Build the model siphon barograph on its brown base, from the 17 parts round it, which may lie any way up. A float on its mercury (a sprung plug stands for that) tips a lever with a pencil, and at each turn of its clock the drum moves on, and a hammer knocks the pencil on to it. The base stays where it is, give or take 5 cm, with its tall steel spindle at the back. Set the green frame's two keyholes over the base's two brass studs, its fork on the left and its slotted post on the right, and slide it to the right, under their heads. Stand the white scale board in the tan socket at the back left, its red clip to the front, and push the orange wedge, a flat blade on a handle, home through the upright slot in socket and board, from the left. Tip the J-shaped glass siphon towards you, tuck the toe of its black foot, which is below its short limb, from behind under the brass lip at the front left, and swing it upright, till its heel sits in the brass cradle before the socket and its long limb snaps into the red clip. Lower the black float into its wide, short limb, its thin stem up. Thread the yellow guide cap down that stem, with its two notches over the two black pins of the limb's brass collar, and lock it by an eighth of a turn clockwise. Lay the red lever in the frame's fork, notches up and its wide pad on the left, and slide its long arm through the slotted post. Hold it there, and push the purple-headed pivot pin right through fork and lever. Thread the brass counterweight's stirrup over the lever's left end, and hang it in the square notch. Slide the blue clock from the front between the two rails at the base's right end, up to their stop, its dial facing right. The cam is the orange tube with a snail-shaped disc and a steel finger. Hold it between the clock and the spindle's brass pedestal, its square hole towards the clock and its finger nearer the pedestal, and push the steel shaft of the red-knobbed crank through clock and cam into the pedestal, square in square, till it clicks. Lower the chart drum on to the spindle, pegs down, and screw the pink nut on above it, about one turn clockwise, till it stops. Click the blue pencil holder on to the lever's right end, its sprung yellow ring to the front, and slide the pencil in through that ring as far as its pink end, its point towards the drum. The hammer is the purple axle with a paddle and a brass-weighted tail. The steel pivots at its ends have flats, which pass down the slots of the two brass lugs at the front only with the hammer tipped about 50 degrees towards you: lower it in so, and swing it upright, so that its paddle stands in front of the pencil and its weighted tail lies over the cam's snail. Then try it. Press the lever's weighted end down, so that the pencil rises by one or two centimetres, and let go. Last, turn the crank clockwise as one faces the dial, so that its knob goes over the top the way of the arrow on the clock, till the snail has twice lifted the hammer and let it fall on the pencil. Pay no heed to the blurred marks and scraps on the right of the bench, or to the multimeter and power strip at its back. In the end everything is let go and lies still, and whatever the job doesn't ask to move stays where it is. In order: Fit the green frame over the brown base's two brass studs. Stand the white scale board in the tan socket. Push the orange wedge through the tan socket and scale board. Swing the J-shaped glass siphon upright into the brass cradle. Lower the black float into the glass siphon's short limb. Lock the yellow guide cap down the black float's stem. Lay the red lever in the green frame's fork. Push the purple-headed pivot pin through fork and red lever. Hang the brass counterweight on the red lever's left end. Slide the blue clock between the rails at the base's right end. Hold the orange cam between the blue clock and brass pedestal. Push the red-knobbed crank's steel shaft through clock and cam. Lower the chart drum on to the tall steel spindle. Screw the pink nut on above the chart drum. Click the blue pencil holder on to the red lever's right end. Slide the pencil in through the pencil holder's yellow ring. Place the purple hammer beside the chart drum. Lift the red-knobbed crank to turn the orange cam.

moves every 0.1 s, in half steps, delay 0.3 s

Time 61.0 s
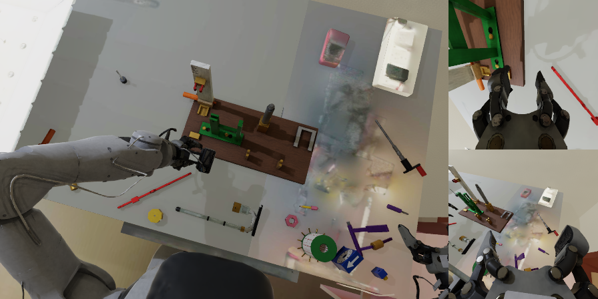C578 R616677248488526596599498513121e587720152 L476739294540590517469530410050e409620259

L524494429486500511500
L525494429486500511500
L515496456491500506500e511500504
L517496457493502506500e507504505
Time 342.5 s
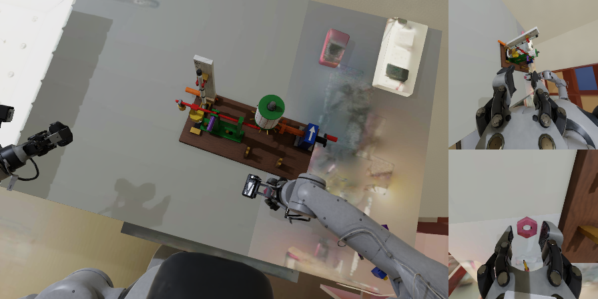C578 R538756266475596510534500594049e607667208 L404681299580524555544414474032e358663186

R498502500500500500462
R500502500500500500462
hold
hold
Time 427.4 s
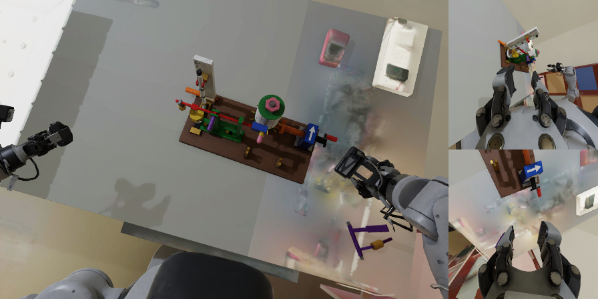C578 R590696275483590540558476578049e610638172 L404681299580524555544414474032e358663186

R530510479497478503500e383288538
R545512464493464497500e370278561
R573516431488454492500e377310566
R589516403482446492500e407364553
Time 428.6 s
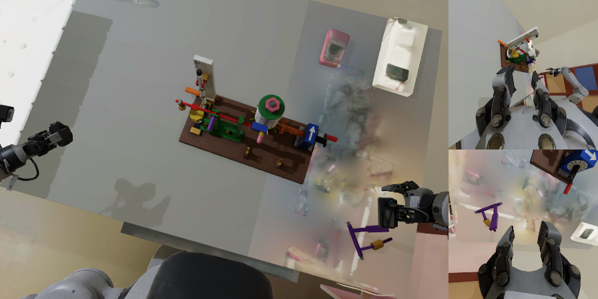C578 R611708255468594514493483598049e598619180 L404681299580524555544414474032e358663186

R506516482495494497500
R503520485497494497500
R503520485497494497500e492496512
R501516487498494498500e493496514
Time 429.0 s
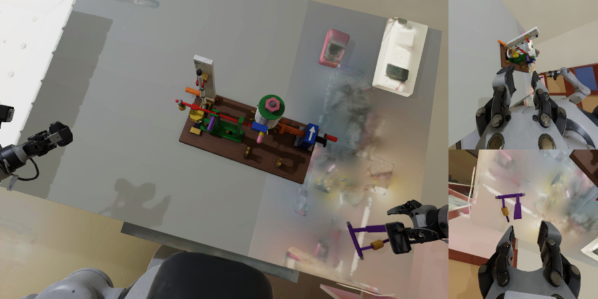C578 R616712243472596498477496597049e595617184 L404681299580524555544414474032e358663186

R504512489495496497500
R503512493
R503512493497498497500
R503510493
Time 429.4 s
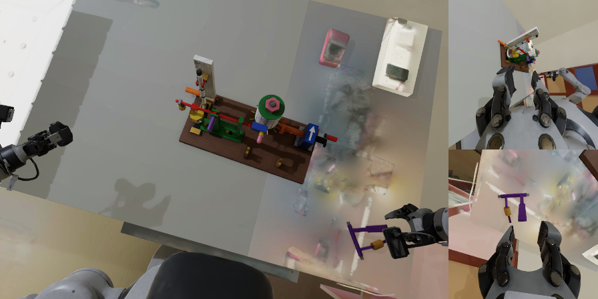C578 R616715240473596495473497596049e594616185 L404681299580524555544414474032e358663186

R502510491498496498500
R503508493
R502506498
hold
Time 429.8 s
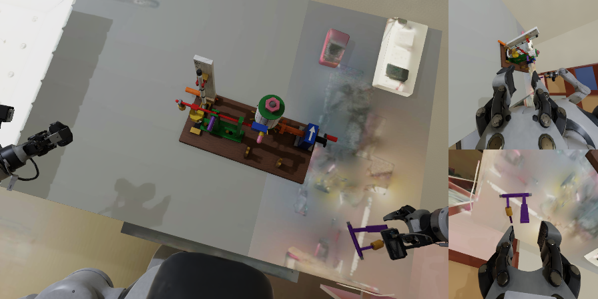C578 R616717239475597494472499596049e594616186 L404681299580524555544414474032e358663186

hold
hold
hold
hold
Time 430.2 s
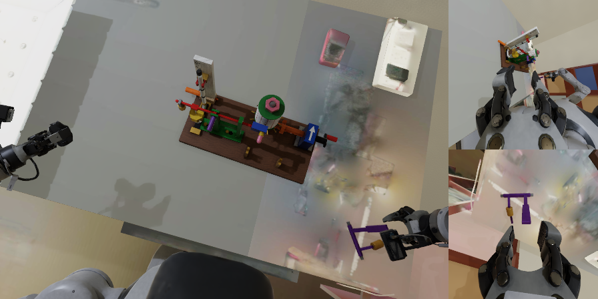C578 R616718238475597493471500596049e594617186 L404681299580524555544414474032e358663186

hold
R493522497500500500490
R487540497502500500490
R478542494500500502493
R485526495
R489522496
R491522498
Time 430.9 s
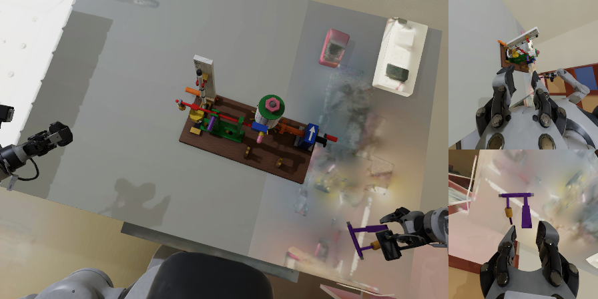C578 R616723238476597493471499596041e595618186 L404681299580524555544414474032e358663186

R489522498
R491518498
R491514498
R493512497
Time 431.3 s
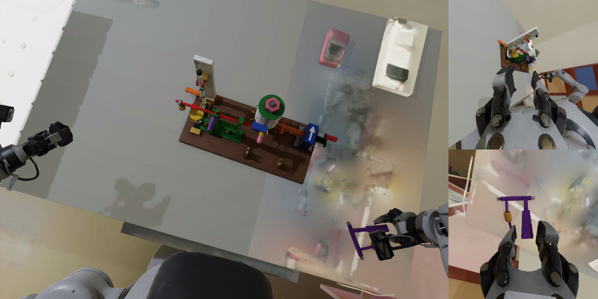C578 R614728238476597493471499596040e597620186 L404681299580524555544414474032e358663186

R494510499
R494510499
R494512499
R494508499
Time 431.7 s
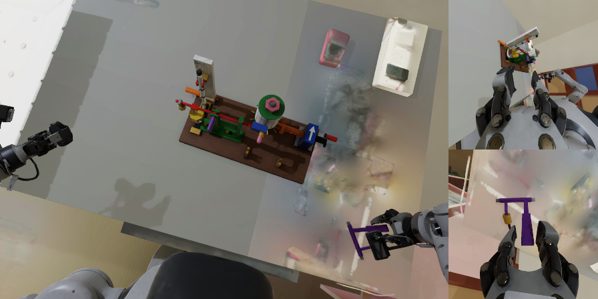C578 R613730237476597493471499596040e598621187 L404681299580524555544414474032e358663186

R496504499500500500460
R496500501500500500460
R496500499498500502473
R498500498498500502479
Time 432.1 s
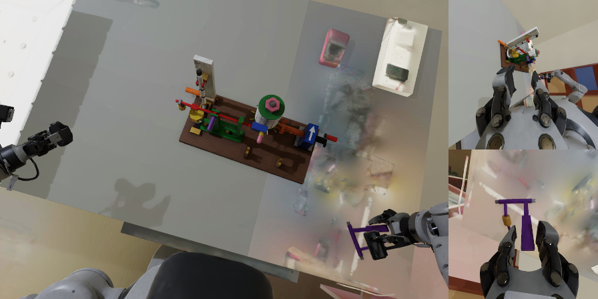C578 R613732237476597493471500596033e598621187 L404681299580524555544414474032e358663186

R498500500500500500479
R498500500500500500479
hold
hold
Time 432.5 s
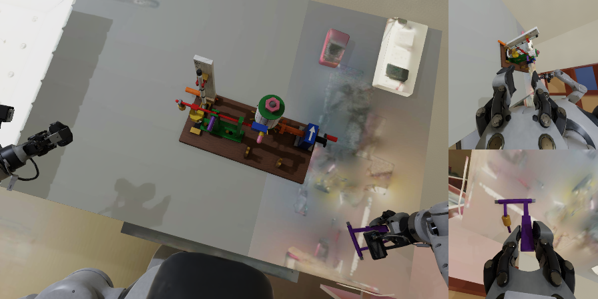C578 R612732237476597493471500596022e598621187 L404681299580524555544414474032e358663186

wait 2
R498470500
R498442500502498500490
R473434518510492490490
R443438531515486482490
R428452534517482484490
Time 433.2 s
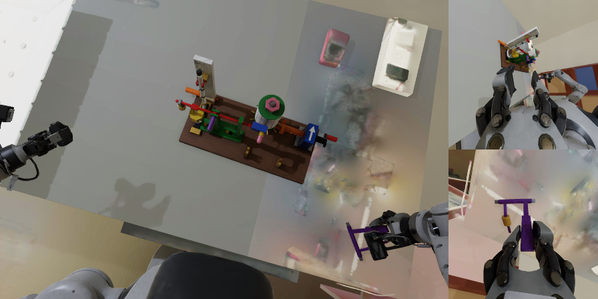C578 R612729237475596493471500596022e597620186 L404681299580524555544414474032e358663186

R433468533517482484490
R442478527514486487490
R440480527513484485490e462470496
R439480532515482482490e457468499
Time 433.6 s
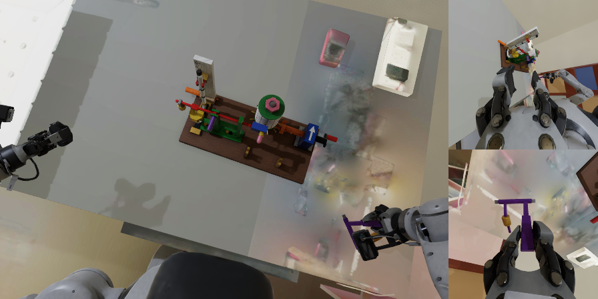C578 R602719243485599501462494592022e590612180 L404681299580524555544414474032e358663186

R448482526511484485490
R448484526511486483490
R441486531514484481490
R448488524511484483490
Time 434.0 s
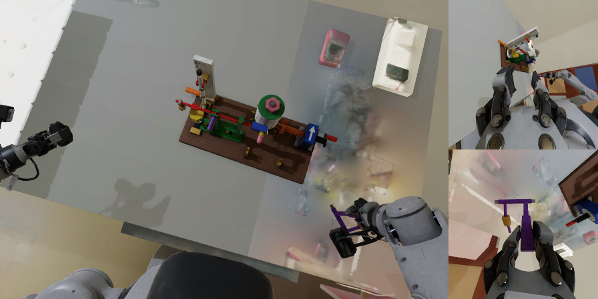C578 R590716249495599509451490587022e584607179 L404681299580524555544414474032e358663186

R450488523511484483490
R445486530512482479490
R452488525509484484490
R452490525511484483490
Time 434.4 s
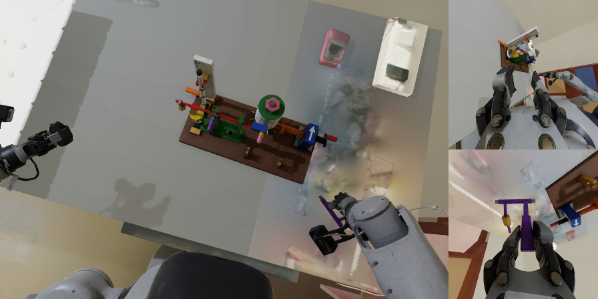C578 R579713254506598518442489581022e578604179 L404681299580524555544414474032e358663186

R445490530514482479490
R454492522509484484490
R454494522509484484490
R445490530512482481490
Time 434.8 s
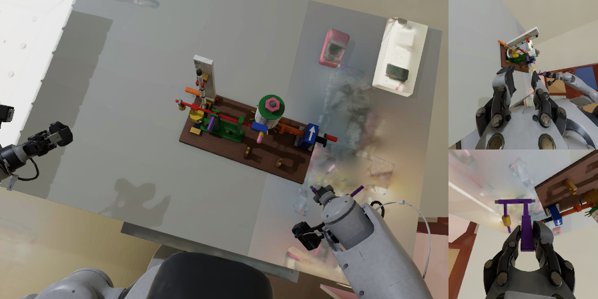C578 R569711260515595528432490573022e571601182 L404681299580524555544414474032e358663186

R450492525509484484490
R452494525511484485490
R443492531515482482490
R446492524511484485490e470500523
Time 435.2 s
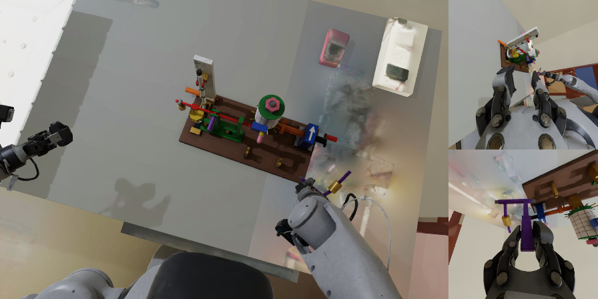C578 R559709265522590537424493564022e563599186 L404681299580524555544414474032e358663186

R446494524511484485490e475502524
R438494528514482487490
R440494527514482489490
R440496525514484489490
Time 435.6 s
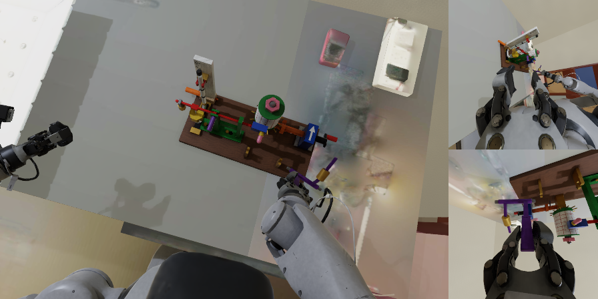C578 R549708271527584547417496555022e555598191 L404681299580524555544414474032e358663186

R434498525516486488490
R433498523514486489490e461510529
R437504520514486491490e471514535
R440512517513488493490
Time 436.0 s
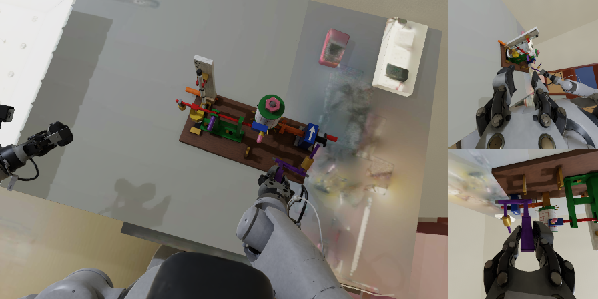C578 R536707276527577558411497545022e547598195 L404681299580524555544414474032e358663186

R450514513509490494490
R460510513507492494490e486516532
R477504509505494497490e508512527
R488514503
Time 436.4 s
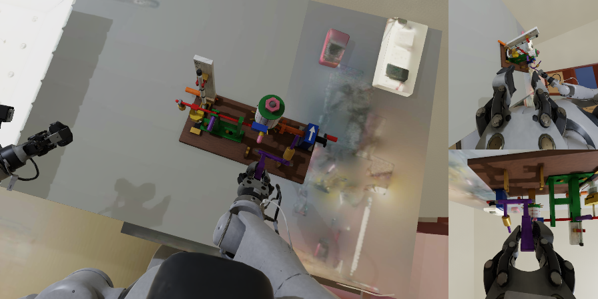C578 R524708280526569567407499537022e540601201 L404681299580524555544414474032e358663186

R497518503
R500520500
R502516502e517516531
R501510504e525518531
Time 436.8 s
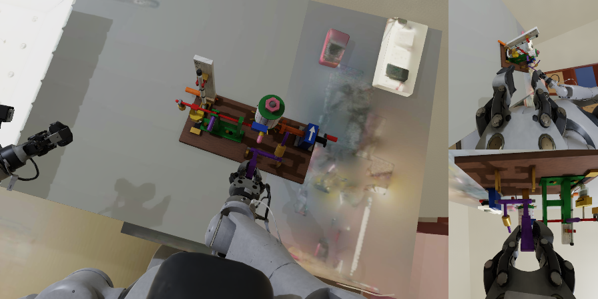C578 R520710281525567570406499534022e539603206 L404681299580524555544414474032e358663186

R496512501
R497508503502498500490
R499508504
R500510502e515516523
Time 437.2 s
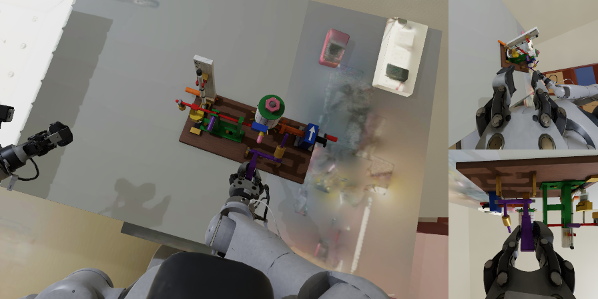C578 R520714281525567570406500534022e541606211 L404681299580524555544414474032e358663186

R500506502e517514521
hold
R499496504
R501494504
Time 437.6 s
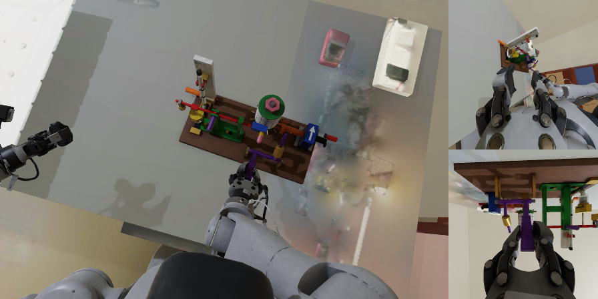C578 R520716281525566570406500534022e542608214 L404681299580524555544414474032e358663186

R501496504
R501496504
R501496504
R501496504
R501496504
hold
R501496504
R499494504504502499490
R498500500
R497508497e510512516
R499510496e516514519
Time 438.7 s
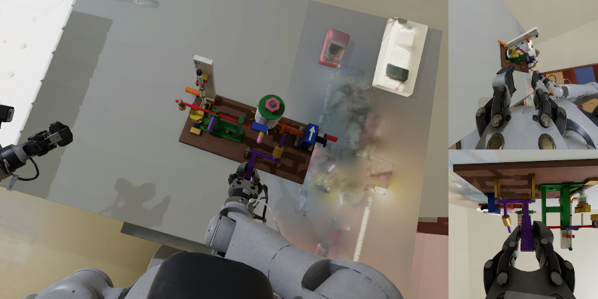C578 R519716281525566571406500534022e543608215 L404681299580524555544414474032e358663186

R499512496
R500508498
R500506498
R500506498
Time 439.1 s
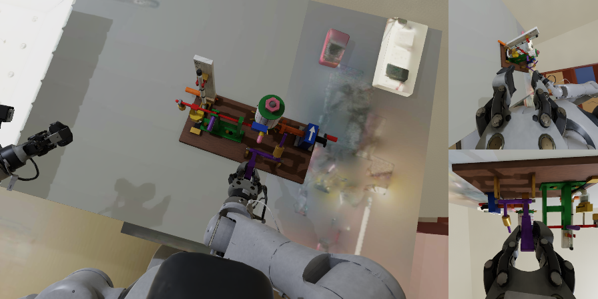C578 R519716281526565571406499535022e544610217 L404681299580524555544414474032e358663186

R498506500e514512515
R500508500e518514517
R498508500
R500508500
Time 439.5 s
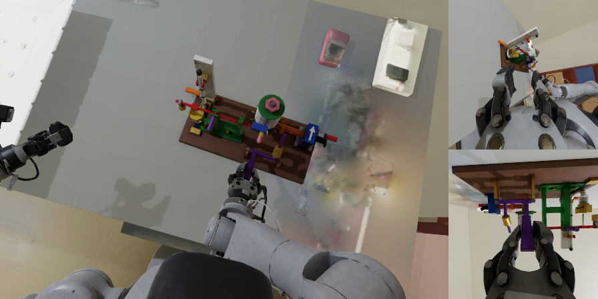C578 R519717281526565571406500534022e544611218 L404681299580524555544414474032e358663186

R502508500
R502508500
R502510498
R501510496e508510510
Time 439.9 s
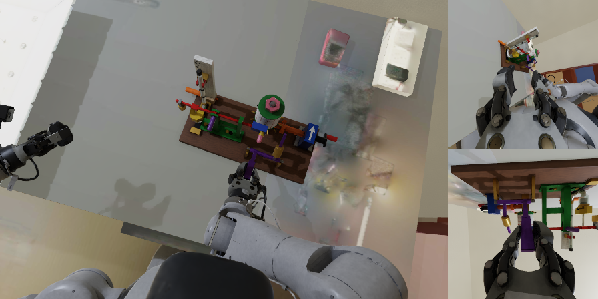C578 R519717282526565572406500534022e546612220 L404681299580524555544414474032e358663186

R499508496e510508508
R499508494
R499508494
R499508494
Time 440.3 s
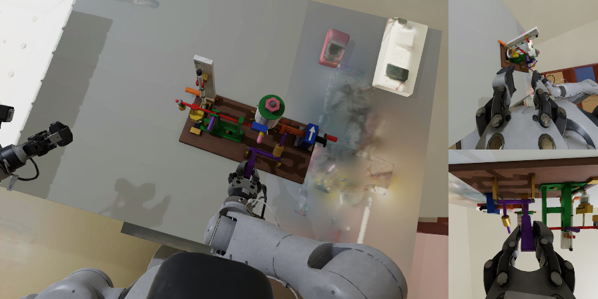C578 R519718282526564572406499534022e547613221 L404681299580524555544414474032e358663186

R501506494
R501506494
R499506494
R499508494
R499508494
R501506494
R501506494
R499506494
R499502496
R500498498
R500494498
R502490498
R500492498
hold
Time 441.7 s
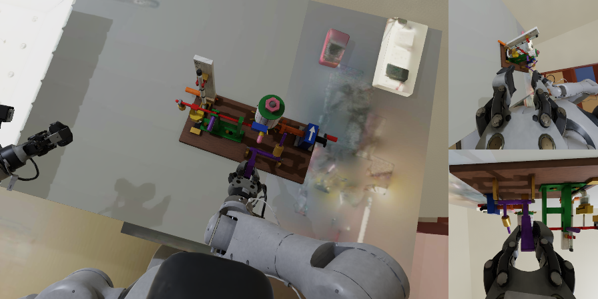C578 R519718282526565572406499534022e548613221 L404681299580524555544414474032e358663186

hold
hold
hold
R498502492498498500490
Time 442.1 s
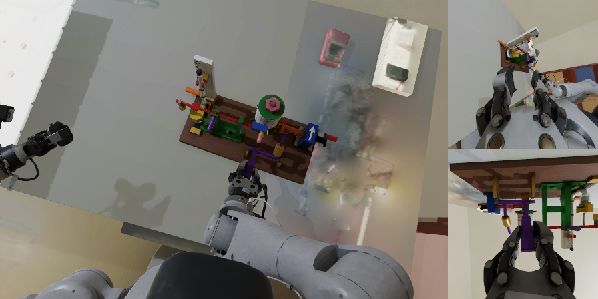C578 R519716282526565571406499534022e548612220 L404681299580524555544414474032e358663186

R497500488496496501490
R501500494
hold
R502504500
R500506498
R498506498
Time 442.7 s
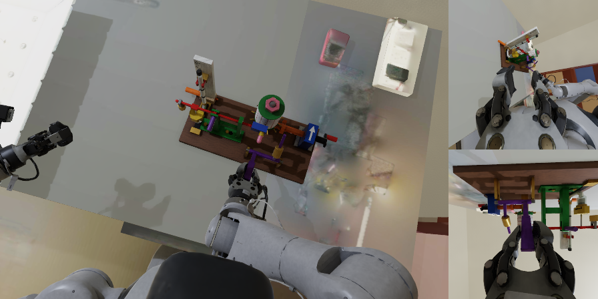C578 R519717281524566571406500533022e549612219 L404681299580524555544414474032e358663186

R496504501
R499504504
R501502506
R503504503
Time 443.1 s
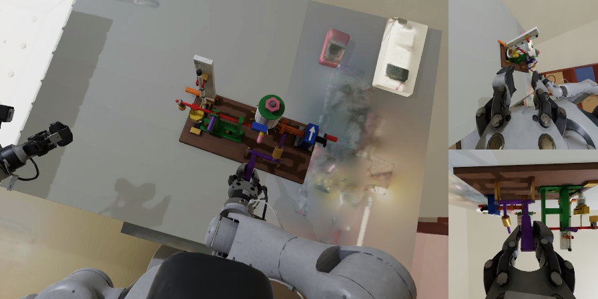C578 R519717280524567571406500533022e549612220 L404681299580524555544414474032e358663186

R504504501
R502506500
R500506498
R498506500
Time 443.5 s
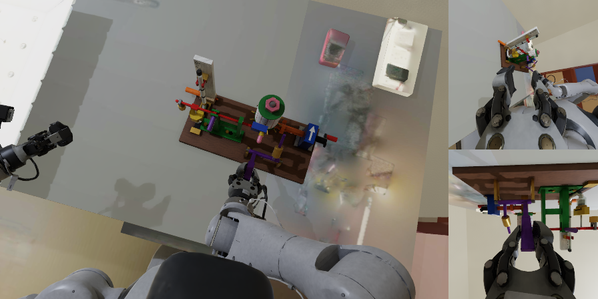C578 R519718281524566571405500533022e549613220 L404681299580524555544414474032e358663186

R496506501
R498506502
R502506502
R502504502
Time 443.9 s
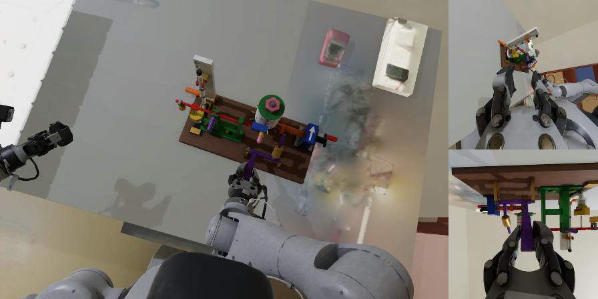C578 R519718281524566571405500533022e549613220 L404681299580524555544414474032e358663186

hold
hold
hold
R500502502497500503490
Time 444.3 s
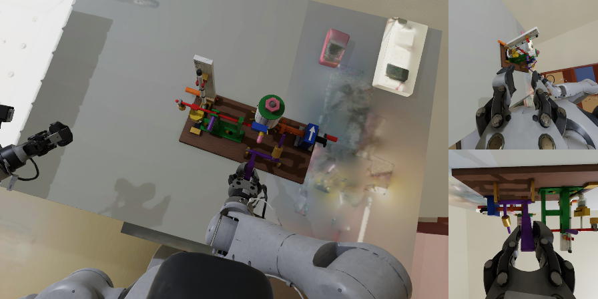C578 R519719281524566571405500533022e549613221 L404681299580524555544414474032e358663186

R503500505495502503490
R503504503498502500490
R500508500504500499490
R500508498
R500508500498500500490
R501506504494500501490
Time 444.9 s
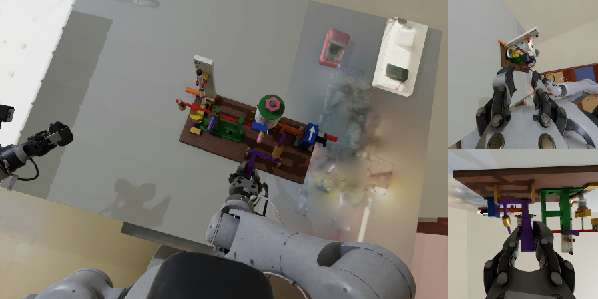C578 R519720282524568570406499533022e550614221 L404681299580524555544414474032e358663186

R500506502
R500508498502500500490
R500506498
R500504498
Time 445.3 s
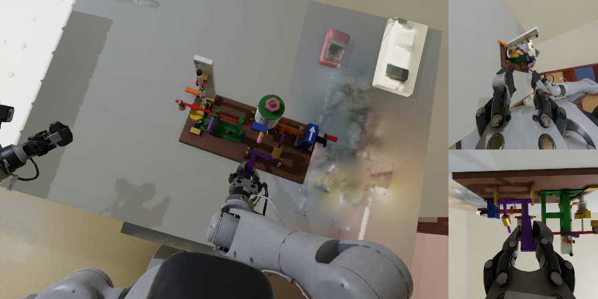C578 R519721282524569569406499533022e549614222 L404681299580524555544414474032e358663186

hold
hold
R504494507487500505490
R506488517473500510490
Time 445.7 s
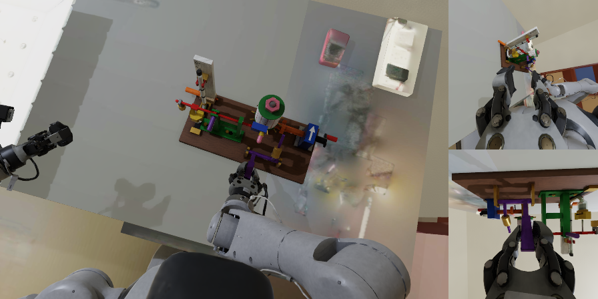C578 R519721282524568570406499533022e550615222 L404681299580524555544414474032e358663186

R510480527470504513490
R510480528472504512490
R511482530472504514490e522494487
R511484530472504514490e506492490
R511484532472502510490
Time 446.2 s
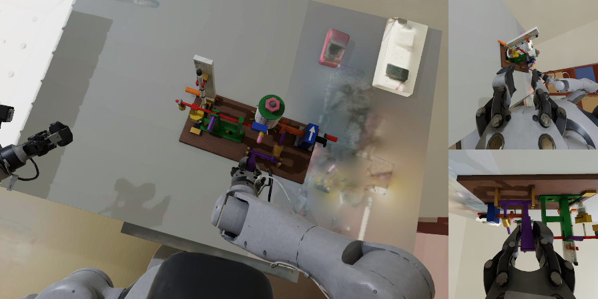C578 R520720285520581556405501532022e557614220 L404681299580524555544414474032e358663186

R511486532472502510490
R509492523485504507490
R509494521487504507490e467490499
R506494519481500508490e453488500
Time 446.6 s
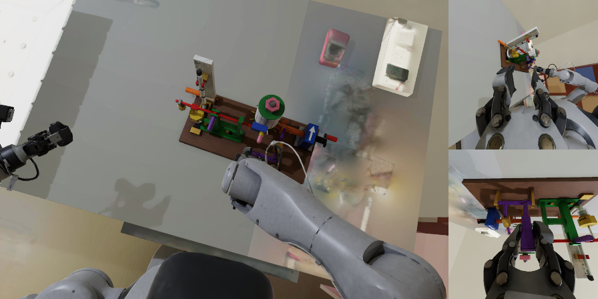C578 R522717289513592536405500532022e560614219 L404681299580524555544414474032e358663186

R509494521482500504490
R505496513492500502490
R503498514494500501490
R503498512491500504490e473500506
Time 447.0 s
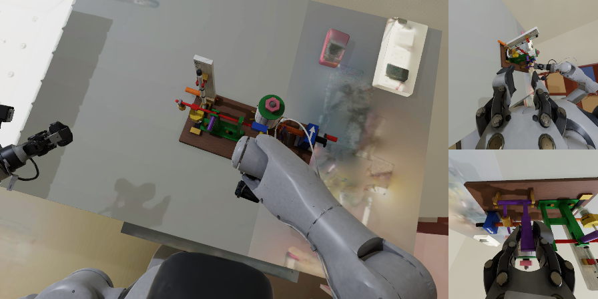C578 R523716293507597524406499533022e556614221 L404681299580524555544414474032e358663186

R505498513491502504490e469502507
R505496513490502502490
R505498513490500502490
R503500514493500504490
